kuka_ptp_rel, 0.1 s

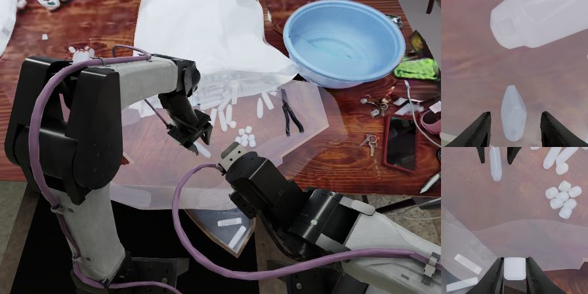R joints 52 68 34 -22 16 1, 214 -26 101, 55 27 -79, 66 -72 21, 17. L joints -14 123 84 -62 19 -62, 324 89 19, -25 -27 -93, 75 -66 -1, 38. Camera 67 10 574, 42 4 -91, 3 -100 -3

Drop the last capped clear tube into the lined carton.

R: GRIP(1.0)
L: PTP_REL {A1 -0.11, A2 0.05, A3 0.13, A4 -0.07, A5 -0.10, A6 -0.06}
L: GRIP(8.0)
